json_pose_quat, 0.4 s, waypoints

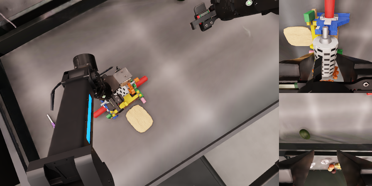R 445 -300 328, 48 -7 -87, 10 99 -2, 46. L 452 26 115, -12 -26 -96, 99 2 -12, 46. Camera 298 22 767, 16 -11 -98, -58 -81 -1
{"right": {"position": [0.445, -0.300, 0.328], "rotation": [0.250, 0.046, 0.967, -0.023], "gripper": 0.046}, "left": {"position": [0.452, 0.026, 0.115], "rotation": [0.051, 0.688, 0.711, -0.136], "gripper": 0.046}}

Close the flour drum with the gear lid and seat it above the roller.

{"left": {"position": [0.452, 0.026, 0.109], "rotation": [0.054, 0.684, 0.713, -0.141], "gripper": 0.000}}
